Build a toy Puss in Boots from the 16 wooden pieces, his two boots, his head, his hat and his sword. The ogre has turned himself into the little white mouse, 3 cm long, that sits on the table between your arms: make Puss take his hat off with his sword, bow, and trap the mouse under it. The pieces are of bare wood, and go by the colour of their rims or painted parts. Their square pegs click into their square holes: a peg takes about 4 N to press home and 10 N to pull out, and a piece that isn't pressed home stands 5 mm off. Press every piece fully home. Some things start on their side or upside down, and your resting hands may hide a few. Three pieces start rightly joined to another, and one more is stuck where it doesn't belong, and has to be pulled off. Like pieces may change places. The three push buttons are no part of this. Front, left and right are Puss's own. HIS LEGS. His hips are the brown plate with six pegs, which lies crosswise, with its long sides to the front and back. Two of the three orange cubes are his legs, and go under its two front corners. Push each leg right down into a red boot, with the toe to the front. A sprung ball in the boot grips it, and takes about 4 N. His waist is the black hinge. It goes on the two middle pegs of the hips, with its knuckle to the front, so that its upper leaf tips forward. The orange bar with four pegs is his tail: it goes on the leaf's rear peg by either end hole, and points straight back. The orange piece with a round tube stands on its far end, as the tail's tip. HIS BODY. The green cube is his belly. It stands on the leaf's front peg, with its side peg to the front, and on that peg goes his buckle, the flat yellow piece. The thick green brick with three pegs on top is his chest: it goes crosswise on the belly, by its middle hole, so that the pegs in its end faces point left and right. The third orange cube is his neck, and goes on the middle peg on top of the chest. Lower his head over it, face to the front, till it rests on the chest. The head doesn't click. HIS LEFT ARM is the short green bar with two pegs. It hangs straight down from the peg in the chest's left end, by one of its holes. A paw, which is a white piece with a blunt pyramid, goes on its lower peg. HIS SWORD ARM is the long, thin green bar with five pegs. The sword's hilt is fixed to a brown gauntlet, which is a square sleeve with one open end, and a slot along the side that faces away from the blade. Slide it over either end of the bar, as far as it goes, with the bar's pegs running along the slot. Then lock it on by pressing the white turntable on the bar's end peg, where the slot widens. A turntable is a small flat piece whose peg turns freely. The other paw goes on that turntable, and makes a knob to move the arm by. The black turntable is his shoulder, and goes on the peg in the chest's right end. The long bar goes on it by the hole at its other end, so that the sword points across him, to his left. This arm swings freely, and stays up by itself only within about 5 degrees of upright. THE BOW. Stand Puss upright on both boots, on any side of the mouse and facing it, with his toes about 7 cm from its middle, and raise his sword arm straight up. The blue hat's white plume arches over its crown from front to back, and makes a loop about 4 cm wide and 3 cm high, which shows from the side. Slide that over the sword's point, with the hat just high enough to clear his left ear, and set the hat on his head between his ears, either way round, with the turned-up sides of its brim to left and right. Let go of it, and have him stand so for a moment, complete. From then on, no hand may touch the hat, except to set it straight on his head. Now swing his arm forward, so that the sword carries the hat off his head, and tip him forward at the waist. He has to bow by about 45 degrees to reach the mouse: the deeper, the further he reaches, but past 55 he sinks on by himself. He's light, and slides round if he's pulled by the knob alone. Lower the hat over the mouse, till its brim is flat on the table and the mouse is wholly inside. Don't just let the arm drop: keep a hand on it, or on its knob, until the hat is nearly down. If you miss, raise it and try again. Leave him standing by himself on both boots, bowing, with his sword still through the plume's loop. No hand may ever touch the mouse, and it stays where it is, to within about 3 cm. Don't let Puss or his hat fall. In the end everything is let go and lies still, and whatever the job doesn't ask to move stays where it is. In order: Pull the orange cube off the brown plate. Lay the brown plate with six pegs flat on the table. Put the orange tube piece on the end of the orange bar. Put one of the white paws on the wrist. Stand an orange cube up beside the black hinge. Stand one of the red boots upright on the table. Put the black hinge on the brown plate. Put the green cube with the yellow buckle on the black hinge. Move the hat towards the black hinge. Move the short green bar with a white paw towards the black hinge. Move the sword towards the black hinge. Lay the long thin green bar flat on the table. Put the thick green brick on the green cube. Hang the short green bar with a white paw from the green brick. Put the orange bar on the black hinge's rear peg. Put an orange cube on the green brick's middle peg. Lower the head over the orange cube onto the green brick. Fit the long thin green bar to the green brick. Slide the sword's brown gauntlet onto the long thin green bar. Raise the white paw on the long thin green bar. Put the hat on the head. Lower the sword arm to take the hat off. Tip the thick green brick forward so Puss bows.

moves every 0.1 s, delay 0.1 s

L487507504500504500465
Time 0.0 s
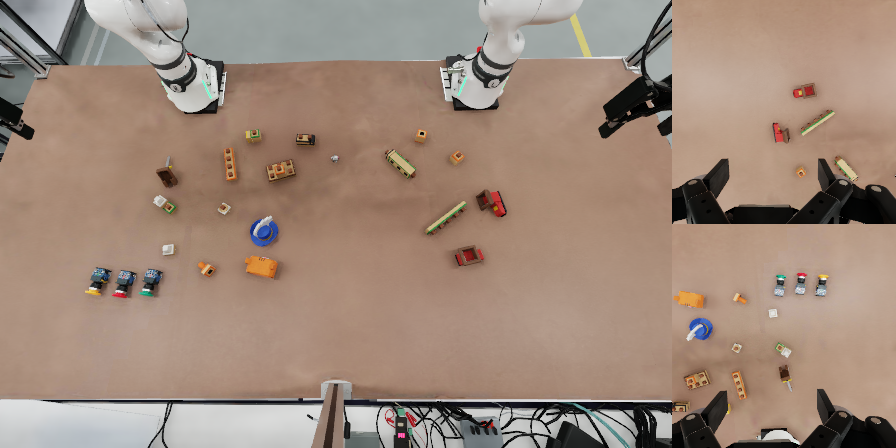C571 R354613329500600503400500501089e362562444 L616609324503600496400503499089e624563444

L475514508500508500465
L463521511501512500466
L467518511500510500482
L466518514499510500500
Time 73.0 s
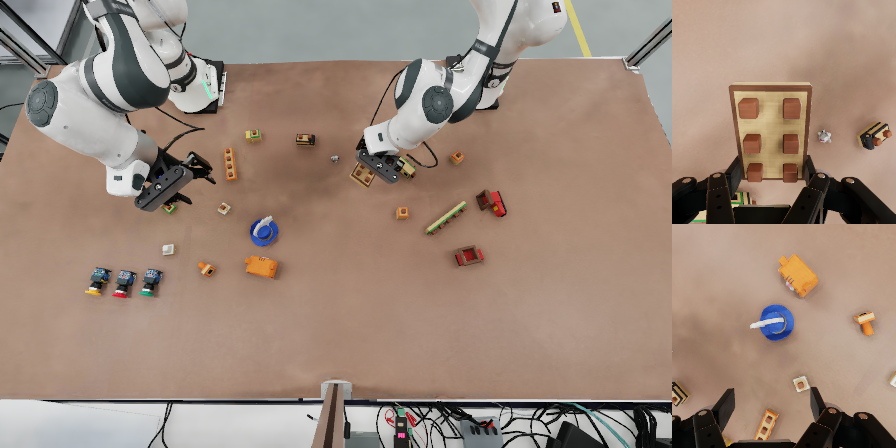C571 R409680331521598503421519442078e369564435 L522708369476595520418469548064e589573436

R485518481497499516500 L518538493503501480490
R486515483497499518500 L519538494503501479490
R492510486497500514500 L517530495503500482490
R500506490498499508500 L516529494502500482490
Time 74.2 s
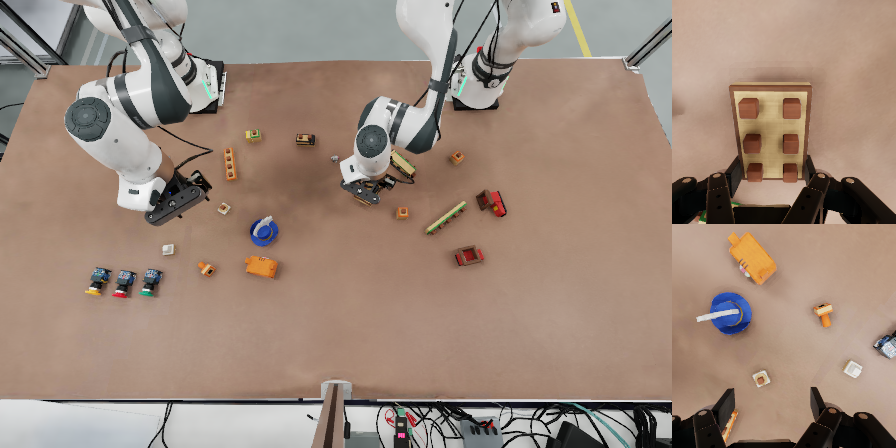C571 R403686326500600500419500441078e370566429 L527730366512597522413499550064e567591434

L509505501
R498500499 L508505501
L507506501
L507506501
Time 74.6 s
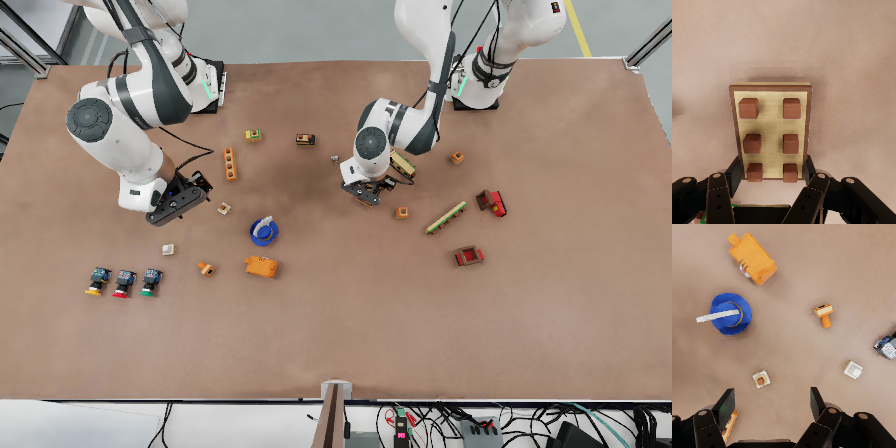C571 R403686325500600500419500441078e371566428 L528731366513597522413500550064e566592433

L506507502
L506505502
L505504502
L504503502
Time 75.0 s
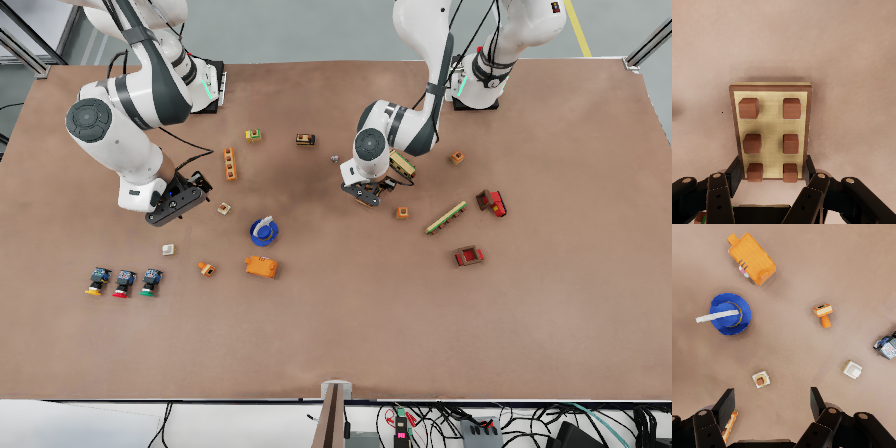C571 R403686325500600500419500441078e371566428 L528732366514597521413501550064e565593433

L504502502502498501490
L504502502502498501490
L504502502502498501490
L504502502502498501490
L504502502502498501490
L503501503
L502500503
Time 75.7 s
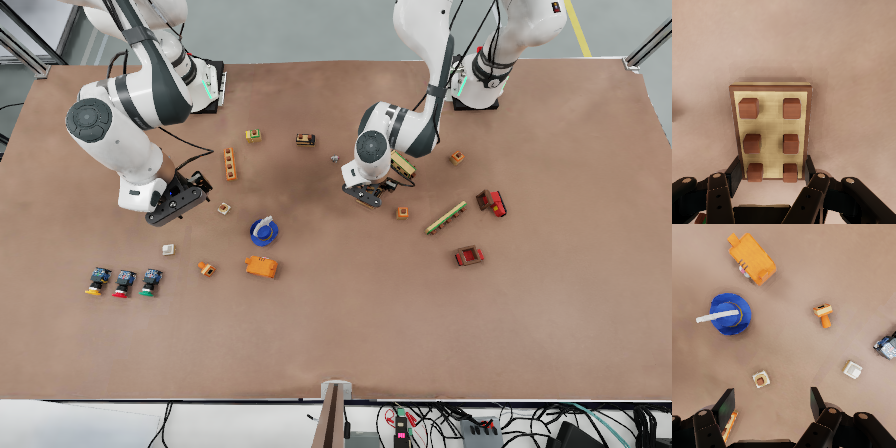C571 R403686325500600500419500441078e371566428 L529733366513597522413501548064e565593433

L501499504
L501499504
L501499503
L501498502
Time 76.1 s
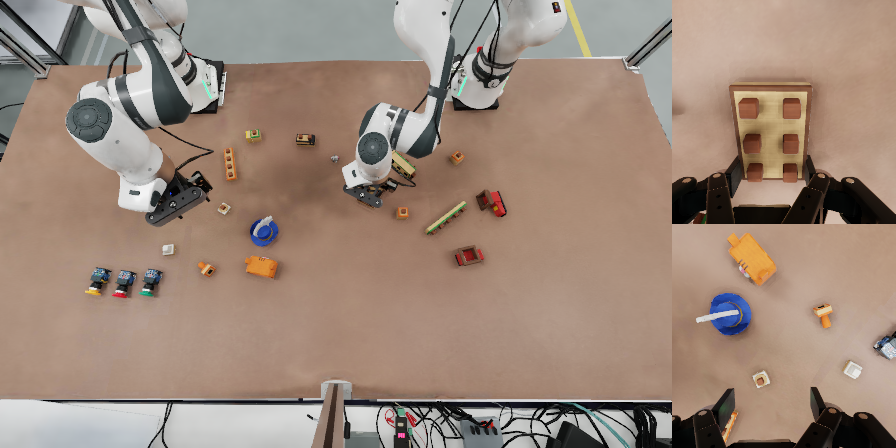C571 R403686325500600500419500441078e371566428 L529733366513596523412500548064e565593432

L501498502
L501498502
L501498502
L501498502
L500498502
L500498502
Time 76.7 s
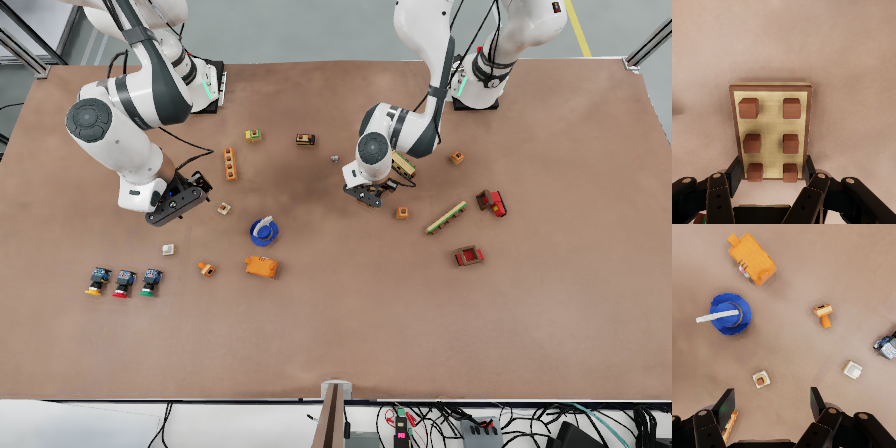C571 R403686325500600500419500441078e371566428 L529733366513596523413500548064e565593432

L500498502
L500498501
L500498501
L499498500
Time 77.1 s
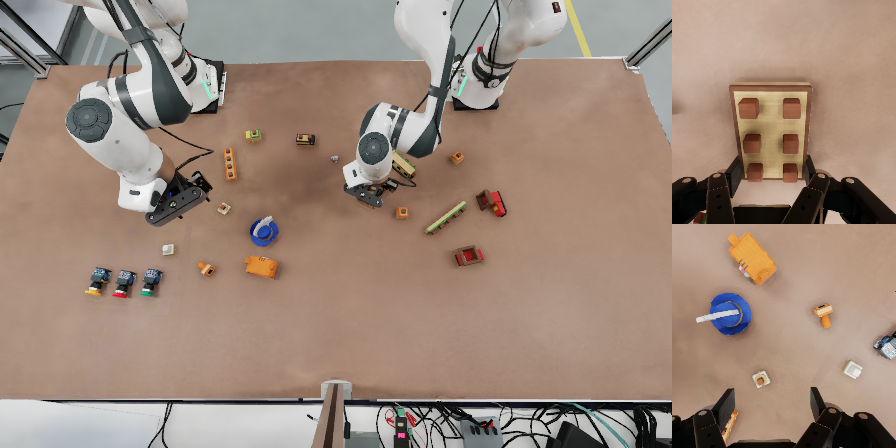C571 R403686325500600500419500441078e371566428 L529733367513596524413500548064e566593432

L499498500
hold
hold
hold
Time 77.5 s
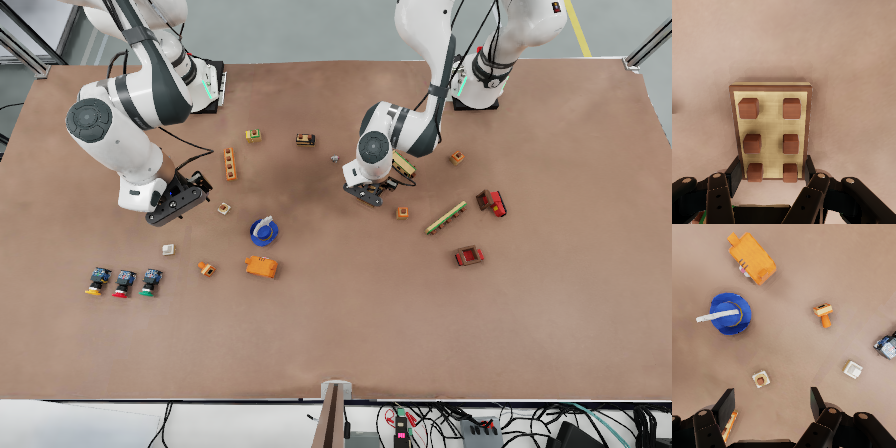C571 R403686325500600500419500441078e371566428 L529733367512596524413499549064e566592433

L501500498
L501500498
R493511493496498495476 L501500498500500499514
R487523486492495489476 L500501499500500499514
R487524486492496489478 L500501499500500500514
R482532486491496486493 L499495498500500500509
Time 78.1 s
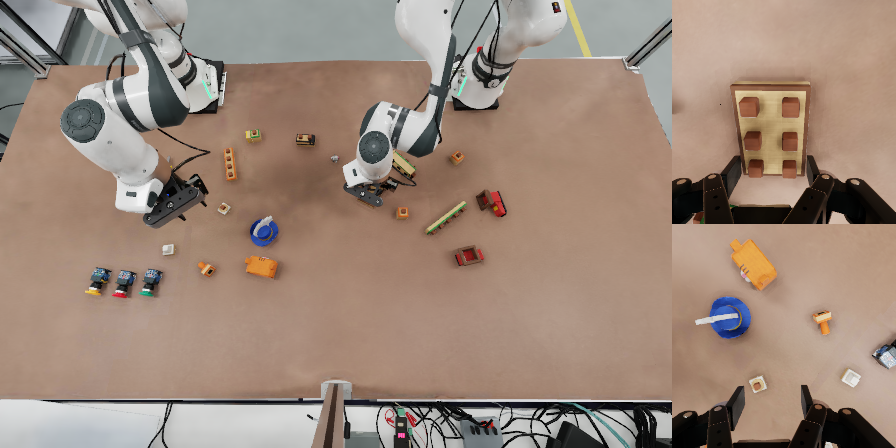C571 R401688322506600496423502437054e370567428 L529732367512596524413499549078e566592433

R482535484489496484500 L499489496
R483535483487495483500 L496475493
R480535483487496485500 L494463491
R483530486488497488500 L494460490
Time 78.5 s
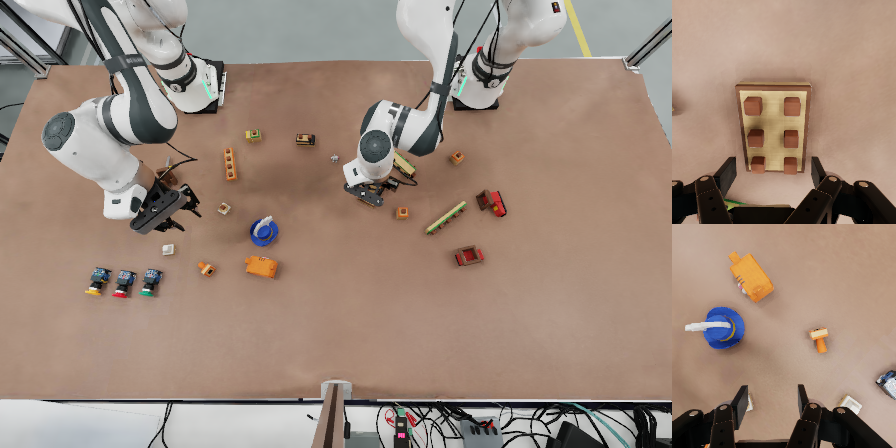C571 R396697317524596486428508431054e368568424 L529728366511596524412498548078e567590433

R487526487489498489500 L504459485498501499500
R489524488489498489500 L515461481496500499500
R488524487489498489500 L524462479495500499500
R489519491492500493500 L522473486496500498500
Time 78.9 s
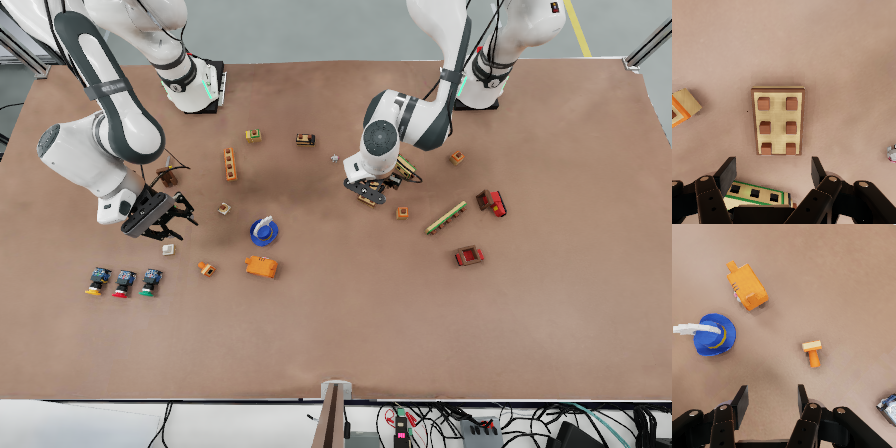C571 R393703314537590478433509426054e366570419 L530716360509597522412497548078e572585434

R487519490492500493500 L527477488497500499500
R489519487491500492500 L532479487496501499500
R489521484489500491500 L538478483495501499500
R489519486492501493500 L530482486496502499500
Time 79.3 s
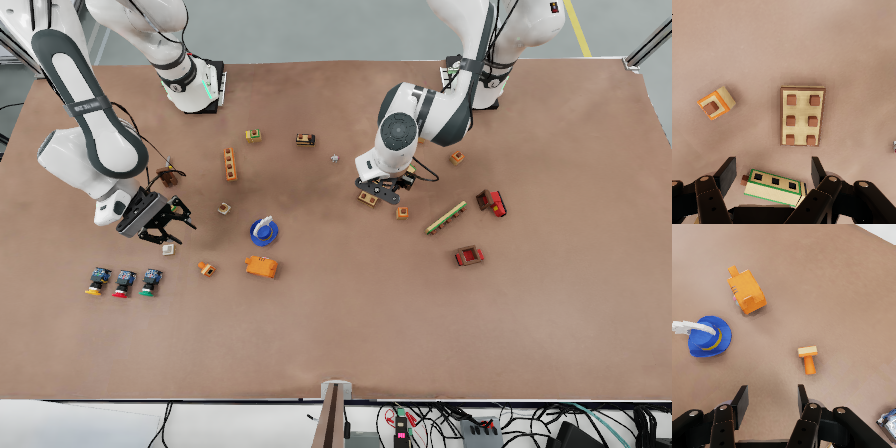C571 R390707312546584471437508423054e363572415 L538709356509598520412498547078e578581434

R488521486493501493500 L531482485496502500500
R490521486492500491500 L533482483495502501500
R491522486491499490500 L538481480494502501500
R492519489493500492500 L530484484495503500500
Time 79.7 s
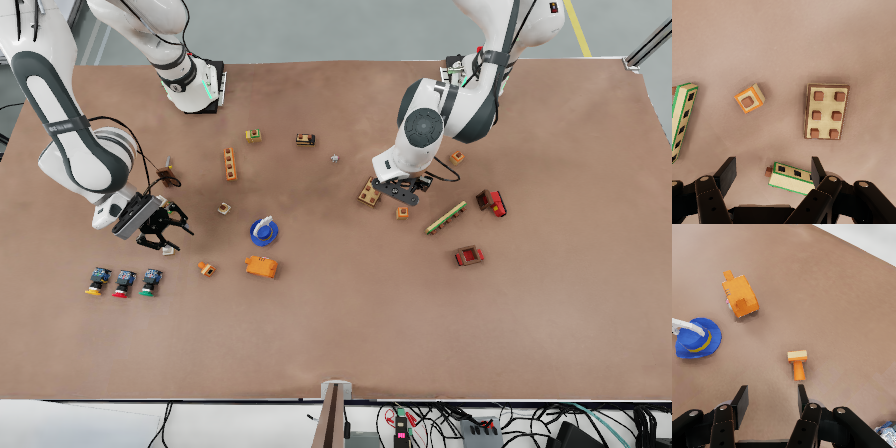C571 R387712309553578465440505420054e358576410 L547704351507598517411499546078e584576434

R492520488493501491500 L531483485495503501500
R494520488492500490500 L532482483495503501500
R495521487491500489500 L536481480494503501500
R494519490493501492500 L529485483495503500500
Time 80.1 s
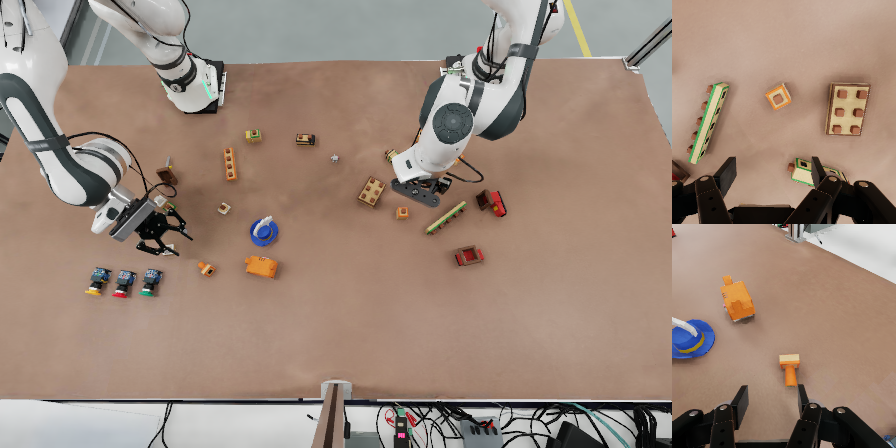C571 R385715306561569461443503418054e353580405 L557700347506599514411499546078e590573434

R496520489493501492500 L530484483495502501500
R500519489492501491500 L531483481495503501500
R503519488490500489500 L536482478494503501500
R502517491493501492500 L529485482495503501500
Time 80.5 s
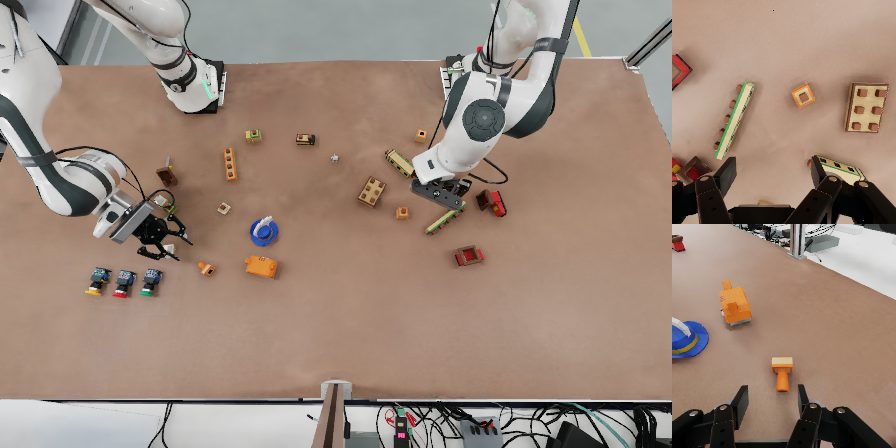C571 R385719303567560457446500416054e348585400 L567695343504599512412499547078e597570434

R499515494497503494500 L530484481495502501500
R499511496500504497500 L532483480494502501500
R501506498500504498500 L535482477493503501500
R501504499501504499500 L529484480494503501500
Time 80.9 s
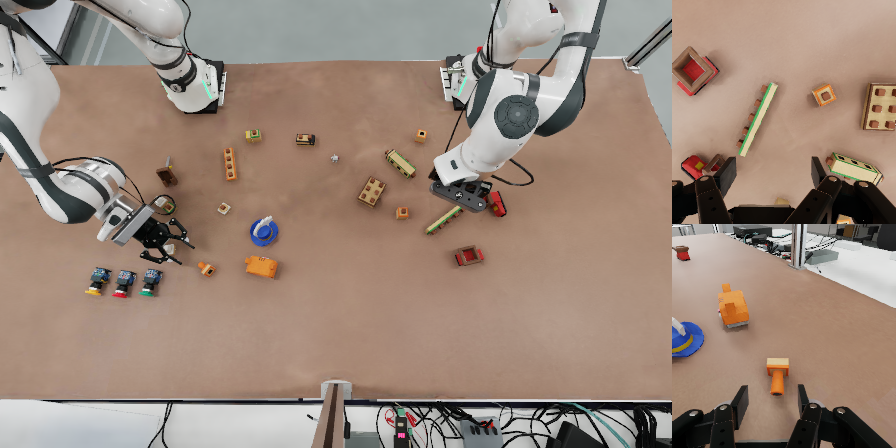C571 R385722301570555455447499416054e345588397 L576692338503600509411499546078e604568434

R500504501501503499500 L526485482494503502500
R498505502501503500500 L522487483494502501500
R497506503 L521488483494502501500
R497506503 L518489484495502500500
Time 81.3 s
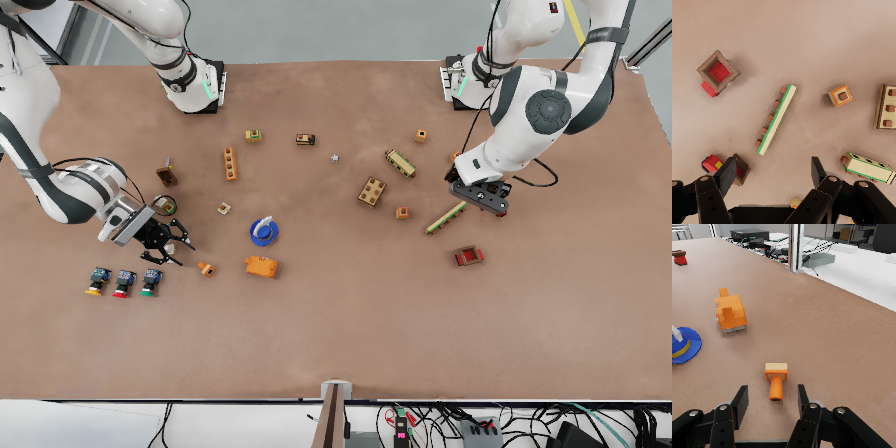C571 R385722300570554453444499417054e345589397 L583689335501600506412498547078e610566434

R499505504 L516489485495502500500
R500502503 L514490485495502500500
R500500502 L513491485495502500500
R500499501 L513491485495502499500
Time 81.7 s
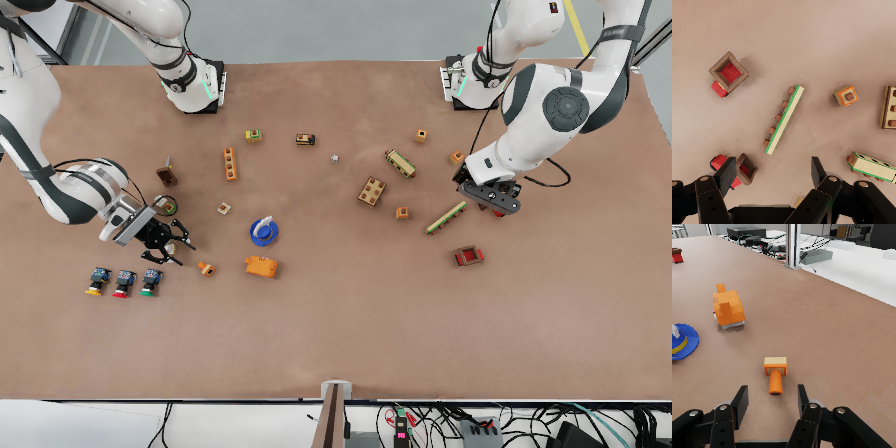C571 R385723301569555453444500417054e344589397 L586687334499600505411497546078e614565434

R500498501 L513491485495503499500
R500498501 L513491485495503499500
R500498501 L511492487495502499500
R500498501 L508492488496502499500
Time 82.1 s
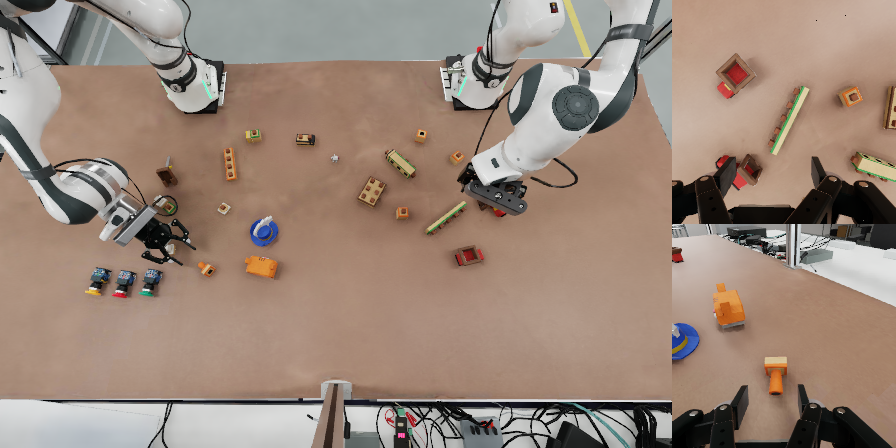C571 R385723301569555453444500417054e344589397 L589687333499600503412498547078e616565434

R500498501 L506493489496502499500
R500498501 L505493489496502499500
R500498501 L505494489496502498500
R500498501 L506494489496502498500
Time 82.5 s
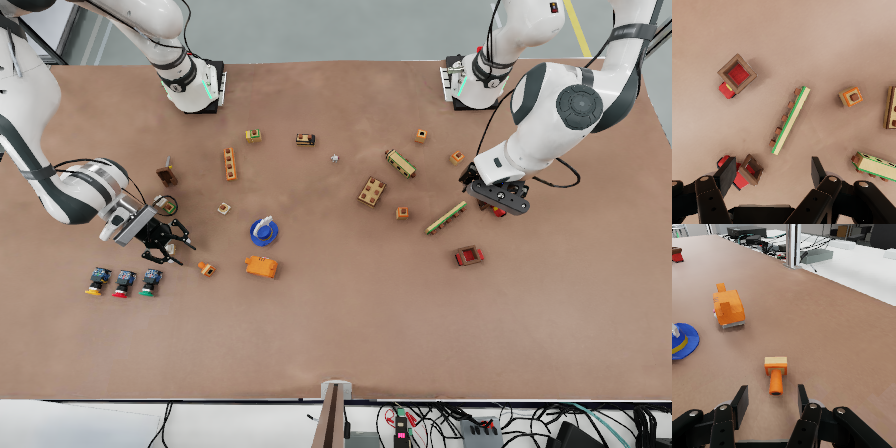C571 R385723301569555453444500417054e344589397 L589686332499600503412498547078e617565434

R500498501 L504494491497501499500
R500498501 L501495494
R500498501 L499496496
L499498498
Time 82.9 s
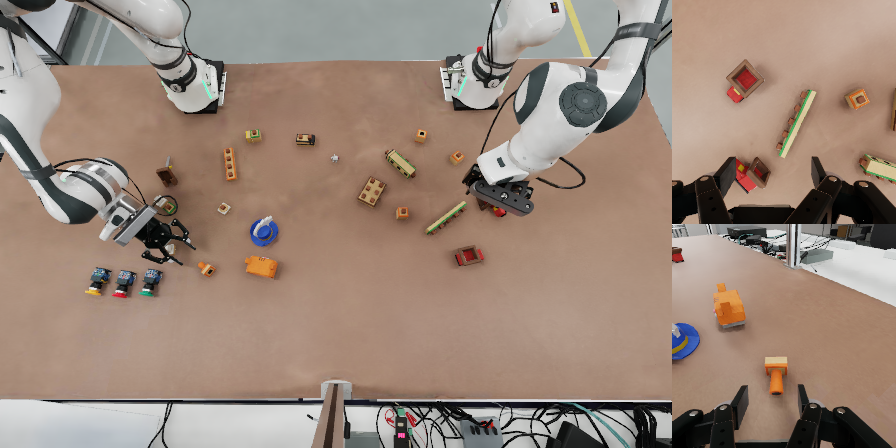C571 R385723301569555453444500417054e344589397 L591685330499600500413499549078e618565434

L499499498
hold
hold
hold
